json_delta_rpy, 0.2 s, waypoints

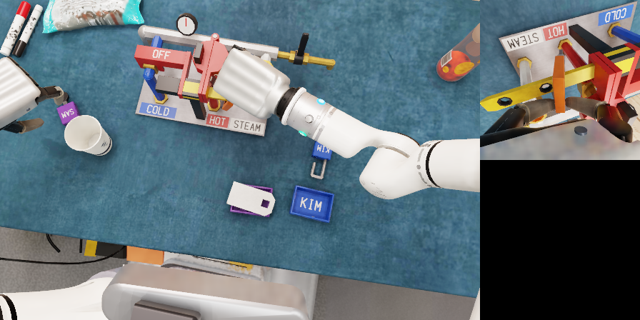R 399 1 165, 37 21 -91, 18 94 29, 10, tips -4 79 123, -2 115 129, -9 86 77, -27 85 72, -46 91 69. L 289 315 190, 16 -13 -98, 78 -59 21, 37, tips -2 66 135, 0 126 143, 10 86 85, 28 87 81, 46 93 78. Camera 127 -52 755, 22 4 -97, 15 -99 -1

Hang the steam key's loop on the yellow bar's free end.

{"right": {"position": {"x": 0.2, "y": 2.3, "z": 0.0}, "grip": 0.00, "thumb": {"thumb_x": 0.0, "thumb_y": -0.1, "thumb_z": 0.1}, "index": {"index_x": 0.1, "index_y": -0.7, "index_z": -0.3}}, "left": {"position": {"x": -0.1, "y": -0.3, "z": -0.2}, "grip": 0.45, "thumb": {"thumb_x": 0.0, "thumb_y": 0.3, "thumb_z": 0.0}, "index": {"index_x": 0.0, "index_y": -0.3, "index_z": -0.1}}}
